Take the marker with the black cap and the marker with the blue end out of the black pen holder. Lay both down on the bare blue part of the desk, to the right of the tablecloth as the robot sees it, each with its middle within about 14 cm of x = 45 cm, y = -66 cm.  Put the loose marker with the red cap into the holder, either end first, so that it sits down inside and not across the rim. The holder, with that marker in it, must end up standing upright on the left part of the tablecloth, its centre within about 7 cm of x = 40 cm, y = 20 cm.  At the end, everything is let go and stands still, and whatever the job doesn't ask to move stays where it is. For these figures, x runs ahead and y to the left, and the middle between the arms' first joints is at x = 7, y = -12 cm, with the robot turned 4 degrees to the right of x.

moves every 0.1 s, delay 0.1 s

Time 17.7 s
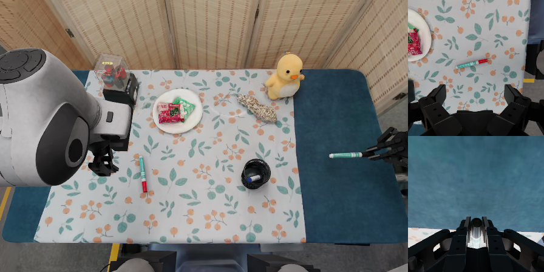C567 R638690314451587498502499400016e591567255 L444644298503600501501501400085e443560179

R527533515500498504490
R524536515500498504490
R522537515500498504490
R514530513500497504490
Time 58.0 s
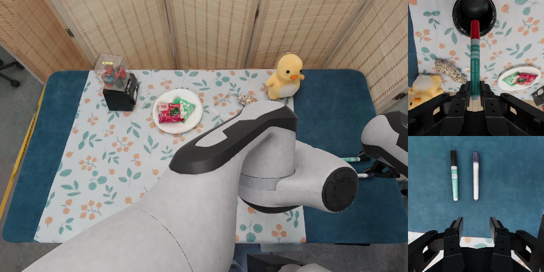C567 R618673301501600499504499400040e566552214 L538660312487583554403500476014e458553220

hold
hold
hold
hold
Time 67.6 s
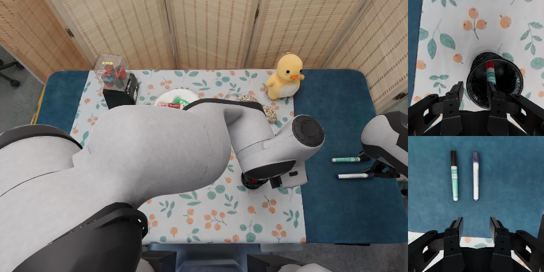C567 R618673301501600499504499400040e566552214 L549692301499600504403500476036e461564255

L511516501495500499500
L511518500495501499500
L512519500495501499500
L512517500495501499500
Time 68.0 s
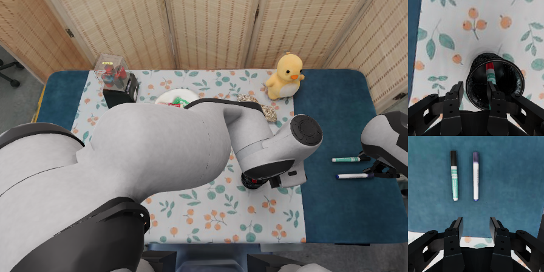C567 R618673301501600499504499400040e566552214 L549694301499600503403500475036e461565256

L512515501496501499500
L512513502496501499500
L512512503496501499500
L511511503496501499500
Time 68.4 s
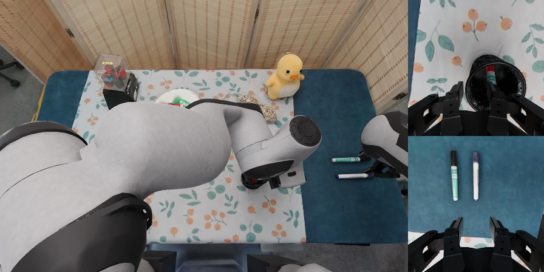C567 R618673301501600499504499400040e566552214 L549695301499600502403500475036e461565256

L511512503496501499500
L511512502496501500500
L511512502496501500500
L511512502496501499500
L511512502496501500500
L511512502496501500500
L511512502496501500500
L510512502496501500500
L510512502496501500500
L509511501496501500500
L507510501497501500500
L506509501
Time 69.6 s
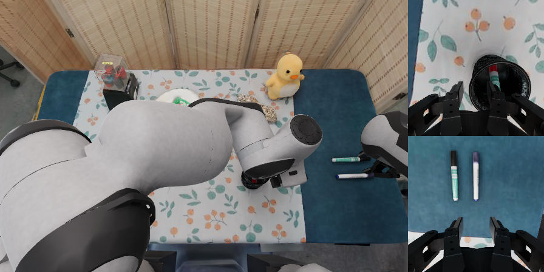C567 R618673301501600499504499400040e566552214 L550696301500600502403500475036e462566258

L506508501
L506508501
L506508500
L506508500
L506508500
L506508501
L505508501
L505508501
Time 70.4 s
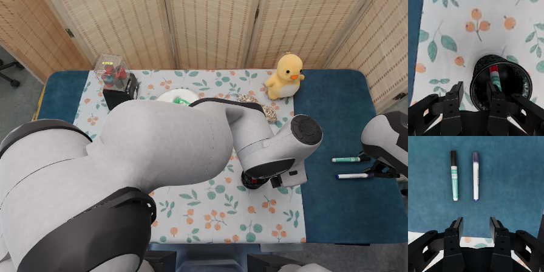C567 R618673301501600499504499400040e566552214 L551696301500600502403500476036e462567258

L504507500
L504506500
L504506500
L504505500
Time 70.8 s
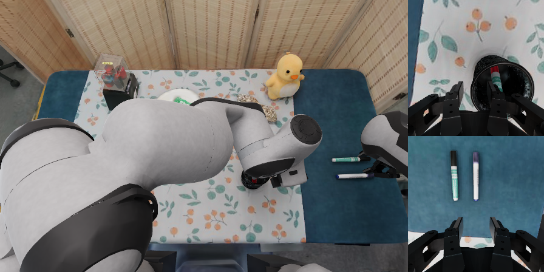C567 R618673301501600499504499400040e566552214 L551697301500600501403500476036e462567259

L503505501
L503505501498500500464
L503505501498500500464
L503505500498500500465
L504505500498500500479
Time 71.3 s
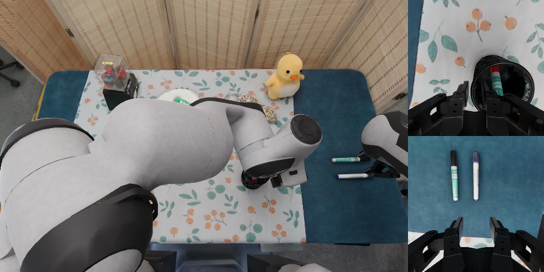C567 R618673301501600499504499400040e566552214 L551697301500600501403500476020e462567259

L504505500498500500494
L503506500498500500495
L503506500498500500495
L503506500498500500495
L503506500
L503506500
L503506500
L503506499
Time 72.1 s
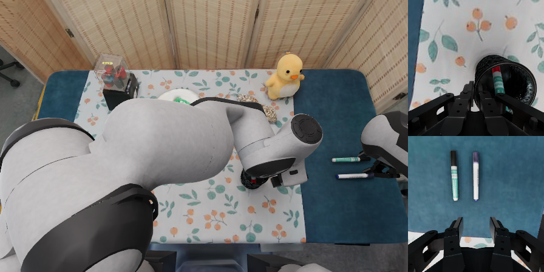C567 R618673301501600499504499400040e566552214 L551696301500600501403500476005e462567259

L503506499
L503505499
L502505499
L502505499
L502505499
L502505499
L502505499
L502505499
L499498499
L496490499
L482479498
L467468498
